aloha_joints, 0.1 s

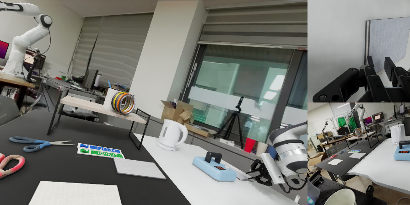R joints -93 68 46 -97 20 173 -4, 503 -564 34, 72 -5 -69, 69 -5 72, 25. Camera 50 397 264, 88 -47 0, -44 -84 30
[-1.616, 1.186, 0.795, -1.700, 0.356, 3.014, -0.068, 0.28]

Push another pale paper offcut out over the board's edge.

[-1.622, 1.181, 0.796, -1.708, 0.355, 3.013, -0.063, 0.28]
